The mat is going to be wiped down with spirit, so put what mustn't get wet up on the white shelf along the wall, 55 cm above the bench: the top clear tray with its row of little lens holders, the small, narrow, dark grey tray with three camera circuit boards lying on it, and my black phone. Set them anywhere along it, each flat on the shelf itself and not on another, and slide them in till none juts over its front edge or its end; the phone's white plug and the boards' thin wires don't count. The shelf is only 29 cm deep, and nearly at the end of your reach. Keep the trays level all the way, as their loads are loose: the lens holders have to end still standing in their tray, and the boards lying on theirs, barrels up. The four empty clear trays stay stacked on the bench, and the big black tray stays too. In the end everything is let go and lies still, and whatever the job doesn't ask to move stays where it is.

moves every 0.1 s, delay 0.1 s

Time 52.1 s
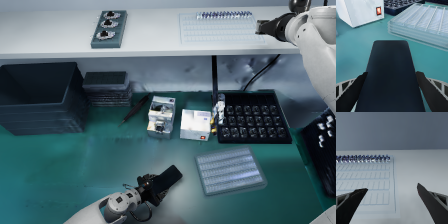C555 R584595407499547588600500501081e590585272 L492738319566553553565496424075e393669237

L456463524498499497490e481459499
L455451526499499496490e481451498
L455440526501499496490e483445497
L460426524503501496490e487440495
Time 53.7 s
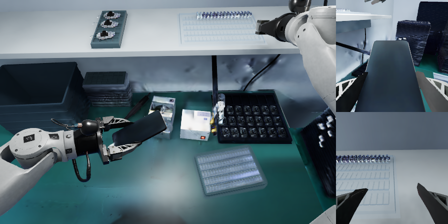C555 R584595407499547588600500501081e590585272 L478628322590525534537494407075e397591227

L503494497e504495499
hold
hold
L499499501
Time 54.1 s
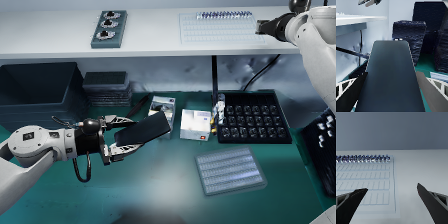C555 R584595407499547588600500501081e590585272 L480625321591526532534496406075e399589226

L499499501
hold
L497499505500498500490e501499501
L493497518500494502490e503496503
L486494535501489504490e507492507
L480488550502485506490e510487511
L475484563502480508490e514484516
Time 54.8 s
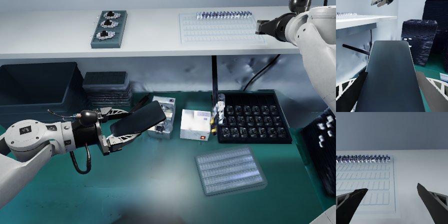C555 R584594407499547588600500501081e590585272 L476623331586529543545498411075e401586228

L472477572504477509490e518481521
L471470577505476509490e522480526
L474464579505476509490e525481531
L481459578506476509490e528483536
